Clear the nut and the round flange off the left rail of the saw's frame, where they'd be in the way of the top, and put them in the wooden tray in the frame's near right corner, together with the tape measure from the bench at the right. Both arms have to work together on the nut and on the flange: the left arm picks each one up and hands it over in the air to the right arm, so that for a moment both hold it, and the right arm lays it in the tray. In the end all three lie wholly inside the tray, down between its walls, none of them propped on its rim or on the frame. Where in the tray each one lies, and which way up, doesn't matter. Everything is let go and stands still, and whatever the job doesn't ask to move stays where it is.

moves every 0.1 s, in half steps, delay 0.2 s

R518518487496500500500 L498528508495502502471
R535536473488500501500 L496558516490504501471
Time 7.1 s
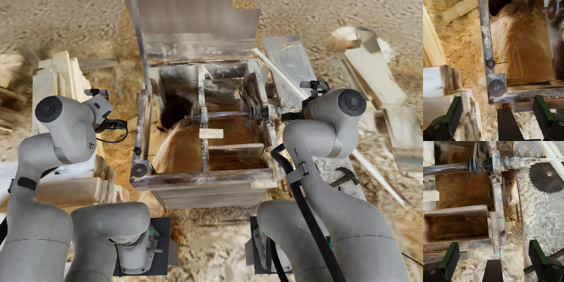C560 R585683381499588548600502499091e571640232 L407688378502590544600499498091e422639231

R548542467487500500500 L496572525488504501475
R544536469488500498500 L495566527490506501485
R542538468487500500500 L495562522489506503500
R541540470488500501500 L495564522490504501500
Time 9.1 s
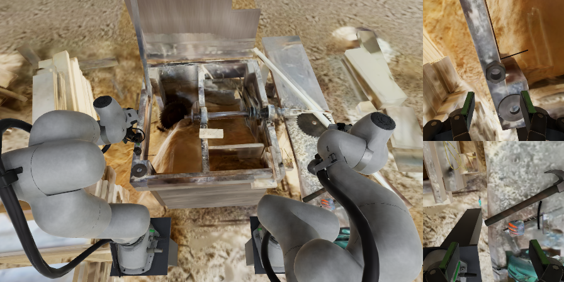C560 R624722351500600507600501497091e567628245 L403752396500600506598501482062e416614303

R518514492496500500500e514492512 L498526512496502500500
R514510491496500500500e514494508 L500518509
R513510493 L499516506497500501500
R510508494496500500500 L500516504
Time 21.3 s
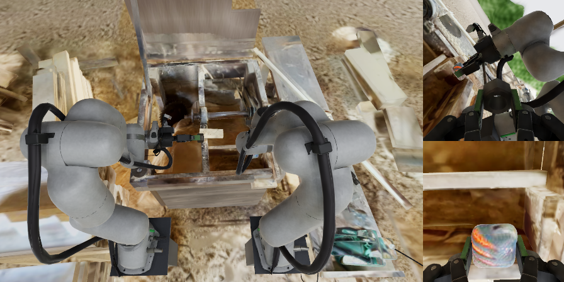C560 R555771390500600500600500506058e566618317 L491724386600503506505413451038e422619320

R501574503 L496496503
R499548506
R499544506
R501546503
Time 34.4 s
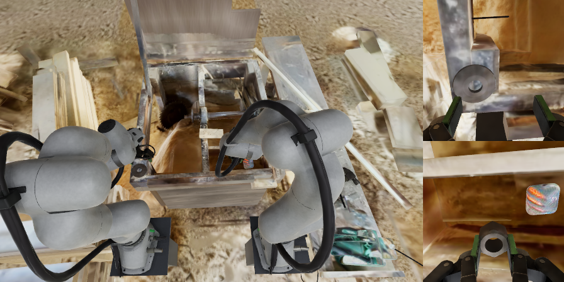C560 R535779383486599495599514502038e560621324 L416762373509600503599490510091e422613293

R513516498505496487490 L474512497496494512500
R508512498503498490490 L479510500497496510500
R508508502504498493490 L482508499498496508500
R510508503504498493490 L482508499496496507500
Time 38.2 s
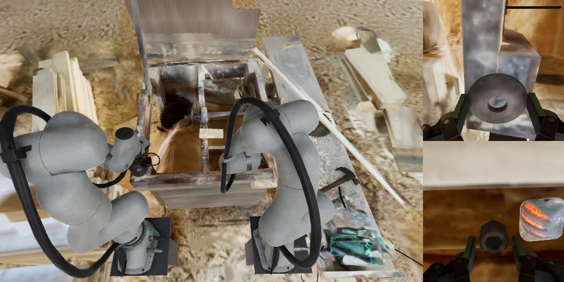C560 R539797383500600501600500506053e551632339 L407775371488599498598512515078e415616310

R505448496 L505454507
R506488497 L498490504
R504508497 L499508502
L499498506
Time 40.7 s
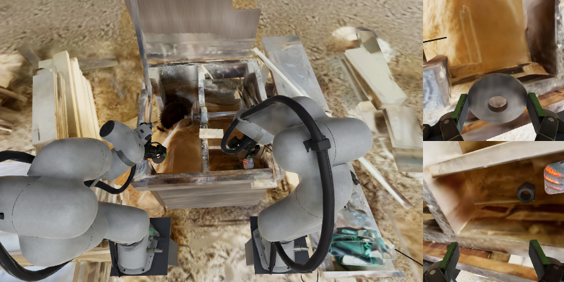C560 R533764384458589482590539482091e566618318 L440751378534593516594467493078e417614282

R490474506491508520500 L552484510510508478490
R495474509491508520500 L550484509509506480490
R486474504488510523500 L558480511511510476490
R489476508491508520500 L552484510509508480490
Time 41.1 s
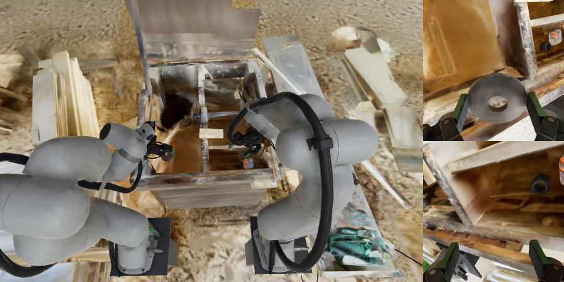C560 R532758384445581479583550473091e568617318 L450747379549585519587453485078e413614283

R495478509492510519500 L546488511509508480490
R488472505489512521500 L555482512512510474490
R492476507490508519500 L550484513510508478490
R495476509491508520500 L547488510508506481490
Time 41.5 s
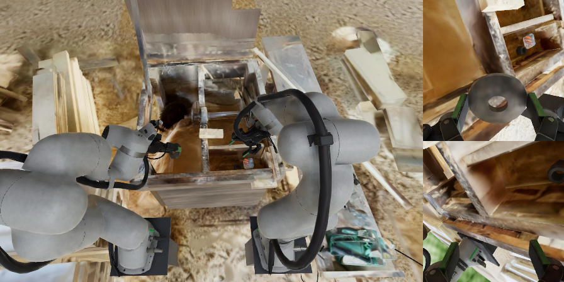C560 R529752384432570477572558463091e570618319 L462743381564574520577441475078e412614285

R487472507489510524500 L558480511509510475490
R491476509492510519500 L549484511509508480490
R495478509492510519500 L543490512508506481490
R487472507488510523500 L557482513512508474490
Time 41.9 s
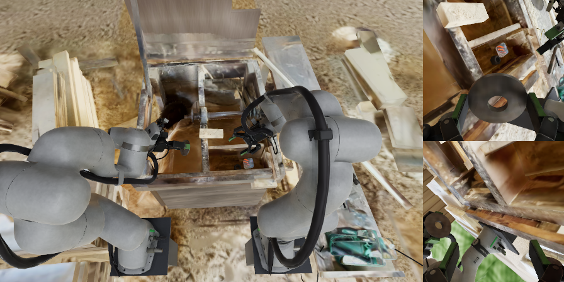C560 R528746385421557477560565453091e572619321 L473739382576562520564432465078e413614290

R493476508491508520500 L549484511510508478490
R494478511492510519500 L543492512508508481490
R486470509489512521500 L557480513511510476490
R492476507490510518500 L549484511509506480490
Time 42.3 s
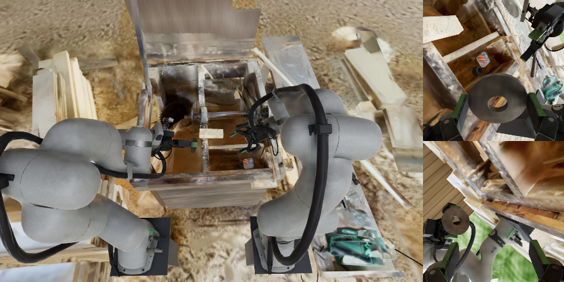C560 R526741386412543479547569444091e573620324 L484735384586548518551425457078e416614297

R495478509492510519500 L545492513508506481490
R489470508489510524500 L555478512512508474490
R493476508492508519500 L548486512509508480490
R497480510491510516500 L543494512509506484490
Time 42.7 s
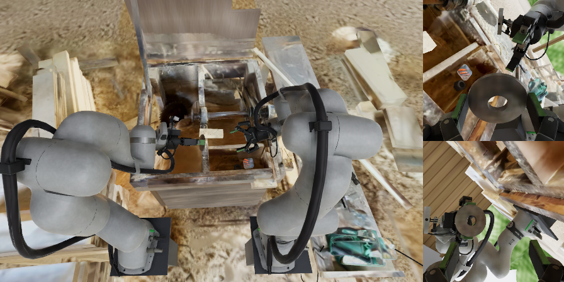C560 R524734387406528483533569436091e574621325 L495730385594532515535422449078e421615305

R491474509490510518500 L547482510509508480490
R493476505491510520500 L547484510509506480490
R499490506496506512500 L524502511506502489490
R498492508498506508500 L520496509505502491490
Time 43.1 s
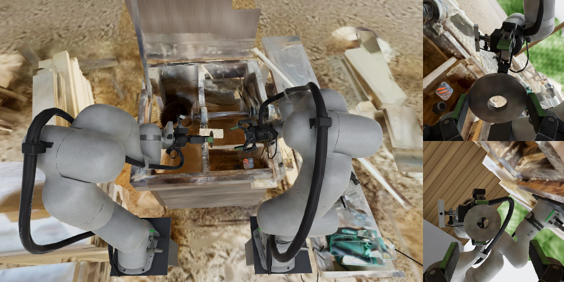C560 R523729387402514487519568429091e576622327 L505727386598516510519421442078e426617313

R496488507495506509500 L522492505503504490490
R495488504495506509500 L525496509503504490490
R497492505498504508500 L519500508504502493490
R499494506499504506500 L513496505504500493490
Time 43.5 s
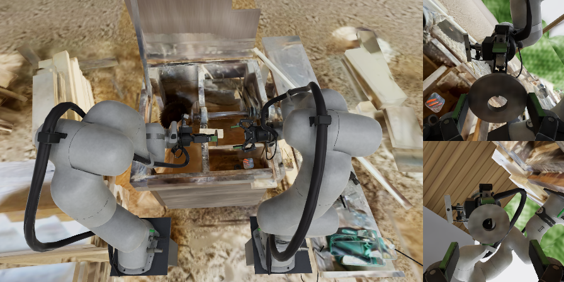C560 R522726388401507490512566426091e576622329 L510725387599509507511422439078e429619318

R499496506497504505500 L513498505503500495490
R499496506497504505500 L513500505503502495490
R497494505499504506500 L512500507503502495490
R499496506499504506500 L511498506501500494490
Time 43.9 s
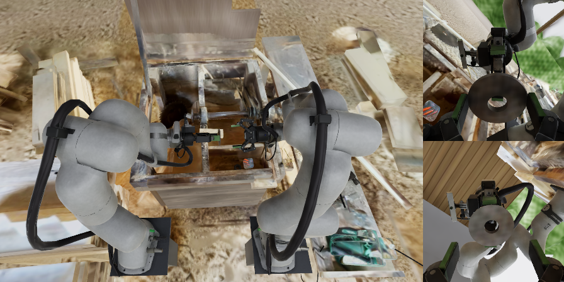C560 R522724388400503492508565424091e577622329 L513724388600504506507423437078e431620321

R500500504 L506500506
R500502504 L503502504
R500502504 L498504504
R500502504 L498504504
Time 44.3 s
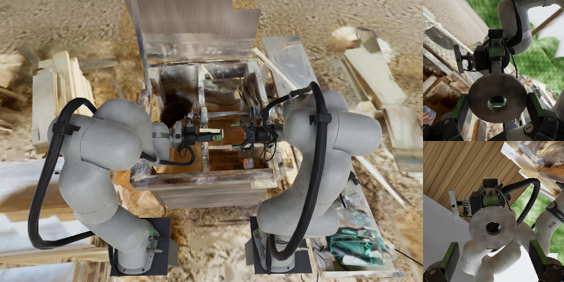C560 R521723388400500493505564424091e577623330 L515723388600501505504423436078e433621323

R500502504 L498504504
L501504503
L501502503
hold
hold
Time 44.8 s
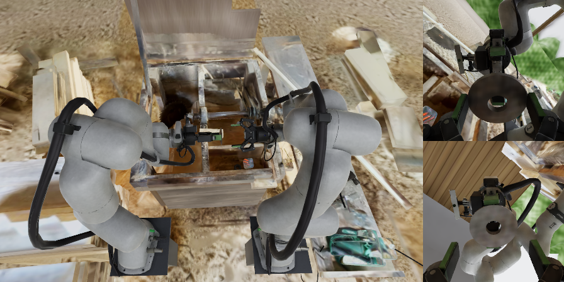C560 R521724388400500494504565424091e577623330 L515724388600501505504423436078e433621323

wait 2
R482500499
R466502500
R461502497
R471502498
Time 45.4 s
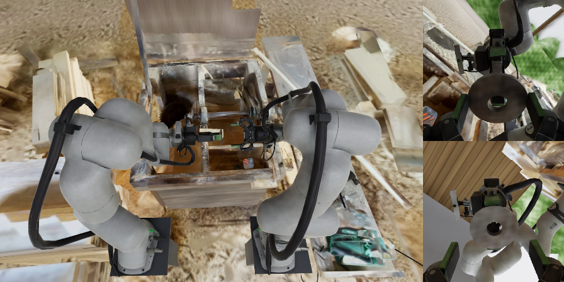C560 R519724389400499494504565424091e577623330 L515724389600501505504423436078e433622323

R488498501
R489498499
R486498497
R483500498
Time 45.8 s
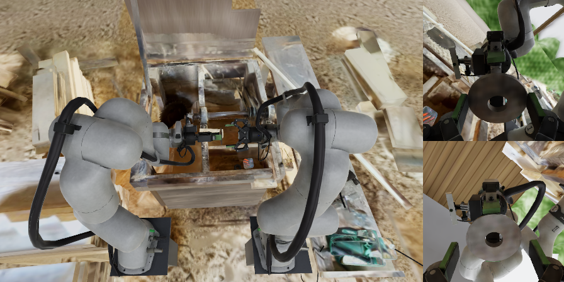C560 R514724389400499494504565424091e575623330 L515724389600501505504423436078e433622323

R485498499
R492498498
R492498498
R489498499
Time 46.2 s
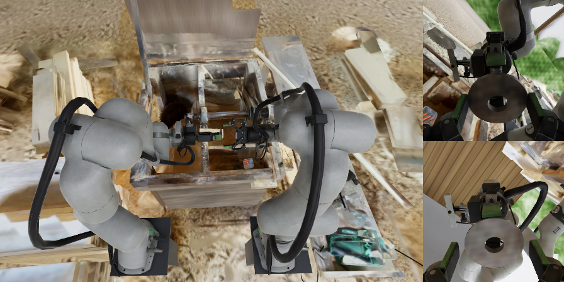C560 R511724389400499494504565424091e574623330 L515724389600501505504423436078e433622323

R490498497500500500460
R495500497498500499460
R501498498498500499460
R501498498501500498460
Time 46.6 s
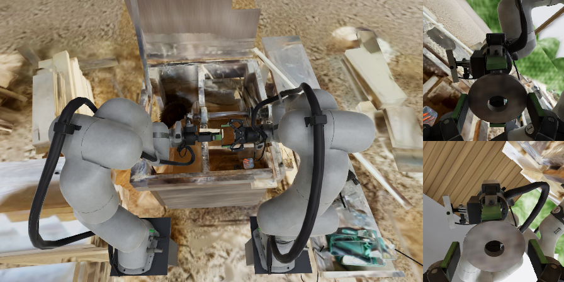C560 R510724388400499494504565424084e573623330 L515724389600501505504423436078e433622323

R501498498501500498460
R501498498500500500460
hold
hold
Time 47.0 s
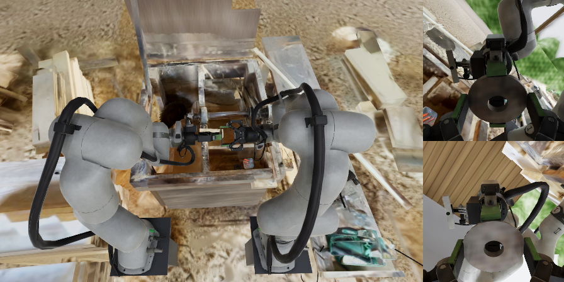C560 R510724388400500494504564424078e573623330 L515724389600501505504423436078e433622323

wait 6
L497500501500500500514
L497500501500500500513
L496500500500500500513
L497498496500502500506
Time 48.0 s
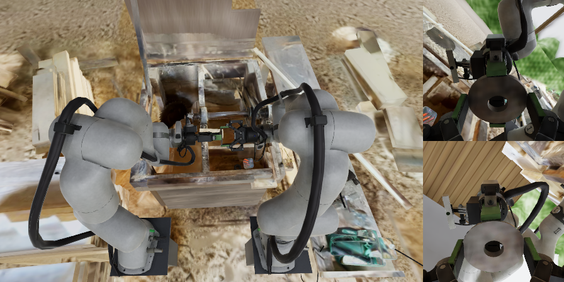C560 R510724388400500494504564424078e573623330 L515724389600501505504423436081e433622323

R521504502502500496490 L474496493
R543506505 L447496494
R538514505506496489490 L427490492
R518524501510490482490 L431488490
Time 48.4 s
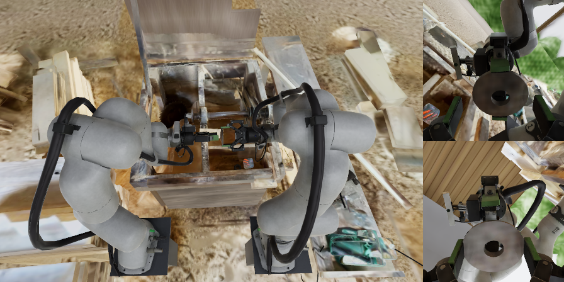C560 R512724388400501494505565424078e574622329 L511724389600502505505423437091e432621323

R498526499509490480490 L448490490
R497524501509492480490 L447490489
R503526499510492481490 L439488490
R500526500510490481490 L437486491
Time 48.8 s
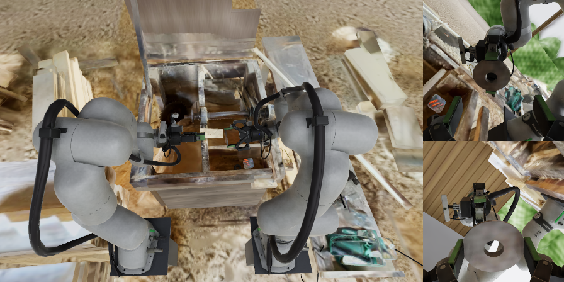C560 R516729389402513488518568429078e574622329 L498723388600502506505423437091e426620322

R500528500510490481490 L437488491
R502530501512490477490 L438490489
R502526501511490479490 L439488492
R500526500511490479490 L437486491
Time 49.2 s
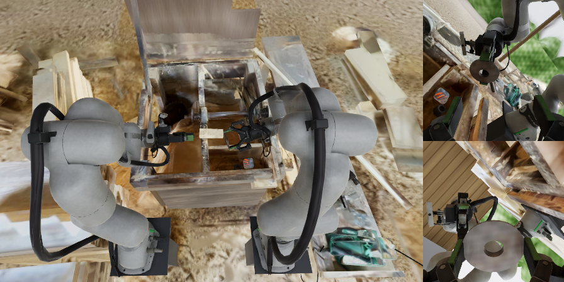C560 R517735388406529483533570437078e572621327 L484722387600502506505423436091e421619320

R502528501510492478490 L438488489
R500528500509492480490 L439490492
R498526499510492481490 L439488492
R502530501512490477490 L439488492
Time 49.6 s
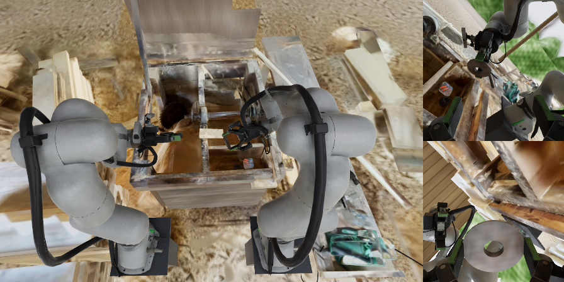C560 R518741389413544479548569445078e571620325 L470721386600502506505423436091e417619320

R502526501511492479490 L439490492
R500528500512490477490 L467494494
R504538500515488472490 L497498496
R504542500517486468490 L510498499
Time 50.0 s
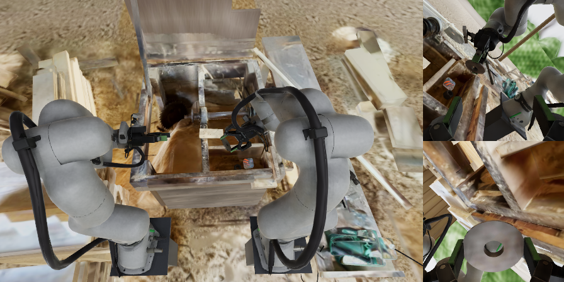C560 R518747389423559477562564455078e568619323 L457719385600502506505423436091e413619319

R500540500515486467490
R504540500515486467490
R504540502517486468490
R504542500517488468490
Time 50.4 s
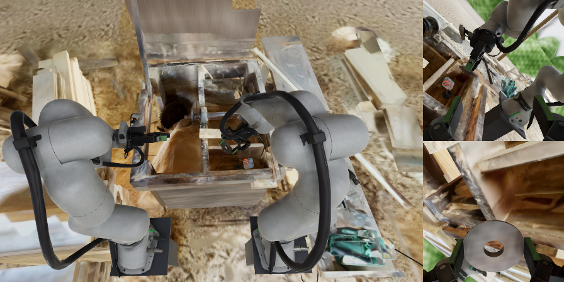C560 R519756389441577478580553471078e565619321 L458719385600501505504423436091e413619320

R506542501517488468490
R505542503517486468490
R504542505517486468490
R504542505517486468490
